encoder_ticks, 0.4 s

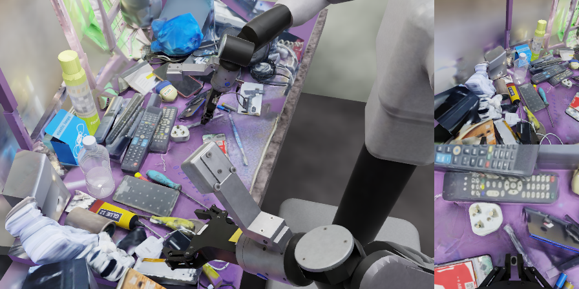R joints 55 28 -77 -85 120 37 -67, 479 -73 32, 31 3 -95, 13 -99 1, 9. L joints 28 41 -57 -120 -17 56 -68, 357 428 289, 74 -31 -59, -38 -92 1, 70. Camera 233 707 818, 17 -65 -74, -97 -25 -1
2674,2365,1175,1083,3415,2465,1285,9,2361,2514,1394,683,1856,2683,1270,70

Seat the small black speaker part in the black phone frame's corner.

2621,2396,1182,965,3349,2548,1319,4,2361,2514,1394,683,1856,2683,1270,70
